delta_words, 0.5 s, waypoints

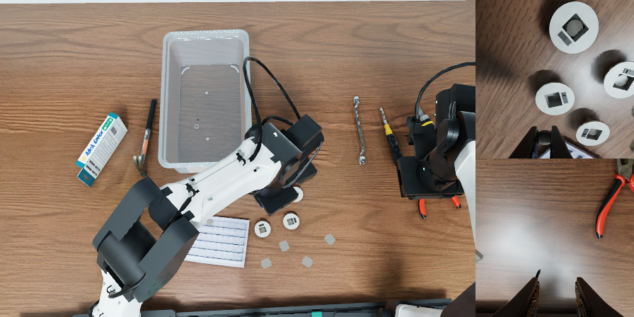R 295 784 220, -1 100 -1, 100 1 3, 26. L 31 867 234, -1 100 -2, 54 -1 -84, 10. Camera 926, -3 94 34, 100 3 0

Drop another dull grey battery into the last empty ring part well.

R tipaway 0 close 1 L right 16 down 21 away 3 tipaway 1 ccw 1 tipright 1 close 3
